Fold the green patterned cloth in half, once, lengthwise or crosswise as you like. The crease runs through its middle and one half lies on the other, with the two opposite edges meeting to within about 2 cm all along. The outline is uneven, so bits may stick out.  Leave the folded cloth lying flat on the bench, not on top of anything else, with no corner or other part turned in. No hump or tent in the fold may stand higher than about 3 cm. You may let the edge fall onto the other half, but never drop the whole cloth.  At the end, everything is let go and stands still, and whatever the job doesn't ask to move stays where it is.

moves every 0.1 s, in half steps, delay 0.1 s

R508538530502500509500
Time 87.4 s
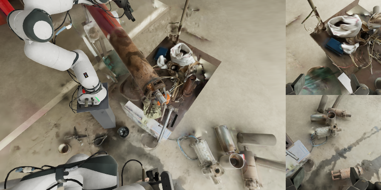C564 R518687235546588507516499401089e368638225 L482686487549587508516500401089e382614384

R514574562506500519500
R519606589506500526492
R524622605508500528492
R523626607505500527489
R520626607505500527500
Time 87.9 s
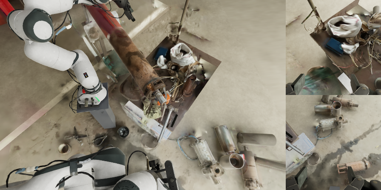C564 R518700245537592509517503401081e375632224 L482686487549587508516500401089e382614384

R513626605504502526491
R510626604502502524500
R503626605500502521492
R497626605498502520500
R489626604496502520492
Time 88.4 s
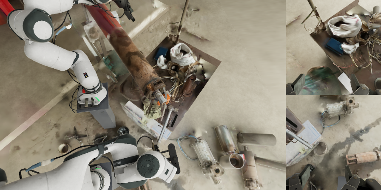C564 R518726266520597511517508402070e400616226 L482686487549587508516500401089e382614384

R485624605496502520500
R478620606493500516492
R474618609493500514500
R465616609491500511492
R455614610489500509500
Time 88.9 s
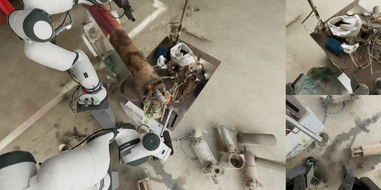C564 R511748284509599506518505402059e424610237 L482686487549587508516500401089e382614384

R440606609487498506493
R432598608484496500500
R422578612487492490493
R414562618489492481500
R419534627495490470491
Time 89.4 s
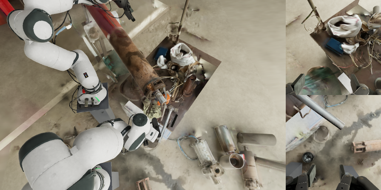C564 R497767303509600496522494403049e442612250 L482686487549587508516500401089e382614384

R427510636502490459495
R449494646511492451492
R467484652515492447500
R486484656520494446495
R502486662524496445500
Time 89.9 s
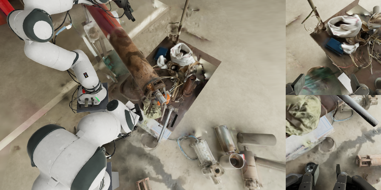C564 R484769326534594499528489405038e446615260 L482686487549587508516500401089e382614384

R511494664527498448500
R518502666528498453500
R522510668529498454500
R525516671529498454500
R519516626522498468500
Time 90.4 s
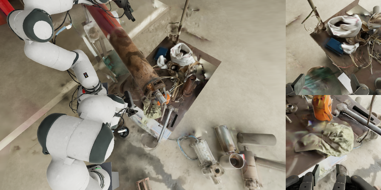C564 R485767354562577515529495404036e448622274 L482686487549587508516500401089e382614384

R511516580514500483500
R511510541508500494500
R514498520505502496500
R513492512505500496500
R511490509
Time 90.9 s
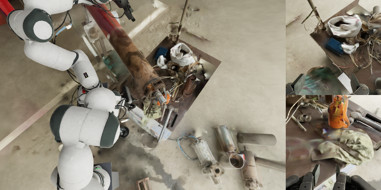C564 R486770366569570520529499404036e450628283 L482686487549587508516500401089e382614384

R508494506
R506496500
hold
hold
hold
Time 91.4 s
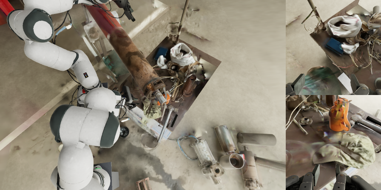C564 R487769367570568521529500404036e450629284 L482686487549587508516500401089e382614384

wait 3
R517502523502502490500
R535504547504502480500
R532508549506502482500
R533520564506502479500
R540528571506502476500
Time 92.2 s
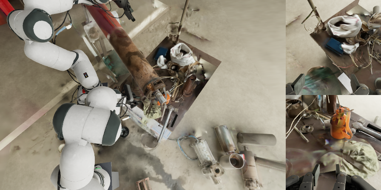C564 R491768370575563522528500404036e451630285 L482686487549587508516500401089e382614384

R532526562506502479500
R531542561506502479500
R530548556506502479500
R526548552506502479500
R516552537504502486500
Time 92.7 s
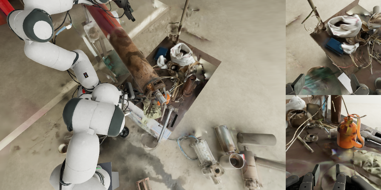C564 R499772380584550523527500404036e453640295 L482686487549587508516500401089e382614384

R505552525501502492500
R500538516
R499530511
R499524511e509526513
R498522510e510524512
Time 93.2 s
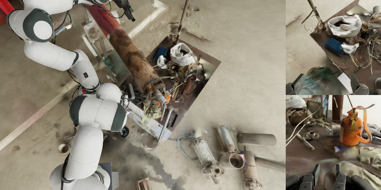C564 R500779383586546523526500403036e453648301 L482686487549587508516500401089e382614384

R497522508
R495520504500500500479
R495514504500500500479
R497510503498500501481
R497508503498500501491
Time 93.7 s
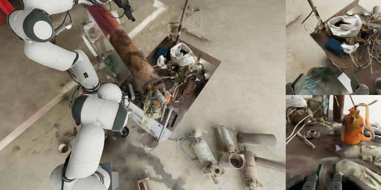C564 R501781383586545524527500404019e454651302 L482686487549587508516500401089e382614384

R495508504
R495508504
R497508503
R498506501
R497506500
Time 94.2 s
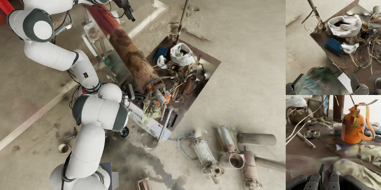C564 R500781384586545524526500404015e455651302 L482686487549587508516500401089e382614384

R497506500
R497506500
R497492500
R497480500
R499480498
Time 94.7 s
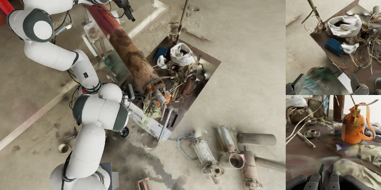C564 R500781384586545523526500404015e455651302 L482686487549587508516500401089e382614384

R499480498
R502482496500502500486
R502482496500502500486
R502482496500502500489
R502482493500502500491
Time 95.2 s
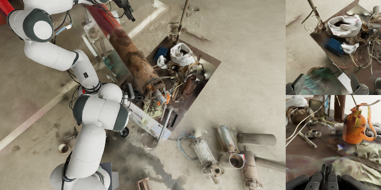C564 R500781385586545524527500404009e455651302 L482686487549587508516500401089e382614384

R502484493500502500491
R501486492500502500491
R499490490
R499494490
R498498491
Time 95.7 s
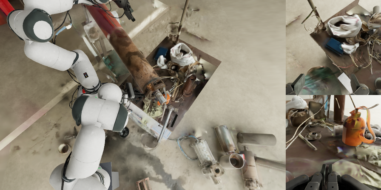C564 R500779385586545523526500403009e455650302 L482686487549587508516500401089e382614384

R499500496
hold
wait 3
R490478501500494497492
R477456501502490493492
R469424500504486489492
